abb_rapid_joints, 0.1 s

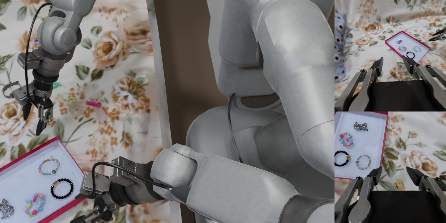R joints 9 57 -80 82 96 -24 19, 564 -42 64, 39 29 -87, 58 -81 -1, 69. L joints -22 1 97 -130 -83 3 -31, 408 299 219, 71 -11 -70, -15 -99 0, 52. Camera 251 707 1146, -6 -57 -82, -99 10 0
T_ROB_R: MoveAbsJ [9.0,57.4,-79.8,81.7,95.8,-24.5,18.6], vmax, fine, tool0;
T_ROB_R: g_MoveTo 69.4;
T_ROB_L: MoveAbsJ [-22.0,1.4,96.7,-130.1,-83.3,3.0,-31.4], vmax, fine, tool0;
T_ROB_L: g_MoveTo 52.3;

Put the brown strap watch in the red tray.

T_ROB_R: MoveAbsJ [9.8,55.2,-80.6,79.0,94.1,-24.5,14.3], vmax, fine, tool0;
T_ROB_R: g_MoveTo 68.3;
T_ROB_L: g_MoveTo 53.1;
